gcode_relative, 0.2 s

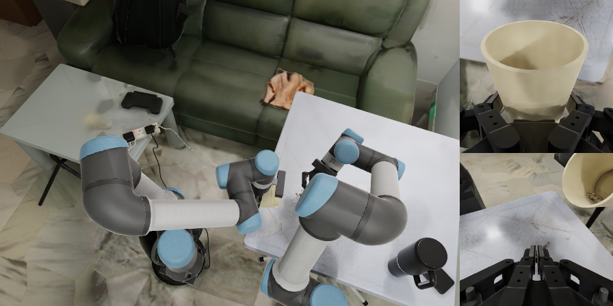R 366 -108 379, -68 32 -66, 42 91 1, 3. L 295 67 404, -1 6 -100, -99 -17 0, 79. Camera -197 -6 1645, 45 16 -88, 34 -94 0

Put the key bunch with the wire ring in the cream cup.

T1 G91 G1 X-8.8 Y-4.4 Z24.2 A2.3 B4.6 C-14.5 S0.0
T2 G91 G1 X0.0 Y0.0 Z0.0 A0.0 B0.0 C0.0 S48.6
